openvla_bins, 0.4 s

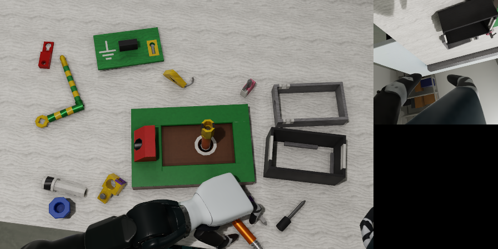R 311 142 776, 16 -53 83, -92 -39 -7, 38, tips -6 63 201, 0 116 198, -12 80 139, -35 88 135, -57 99 133. L 110 199 961, 34 63 70, 78 -61 17, 32, tips -16 80 183, -7 165 173, 5 111 123, 28 117 119, 51 127 115. Camera 1006, 0 -33 -94

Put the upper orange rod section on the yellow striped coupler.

128 128 128 128 128 128 118 128 128 128 128 128 128 128 128 128 128 128 128 128 128 128 128 131 134 128 128 128 101 128 128 128 128 128 128 128 128 128 128 128 128 128 128 128
